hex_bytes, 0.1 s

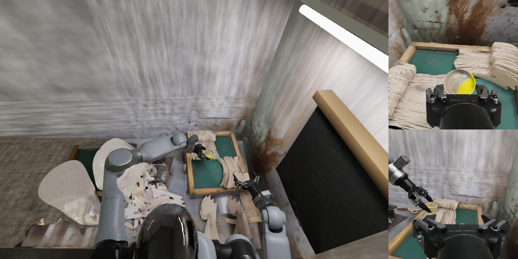R 286 959 500, -27 27 93, 96 0 28, 102. L 111 1063 676, 65 74 18, 25 1 -97, 72. Camera 1231, 1 76 65, 100 -2 0

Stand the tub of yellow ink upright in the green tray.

80080080080080080000084686A86F7EE7F2812686
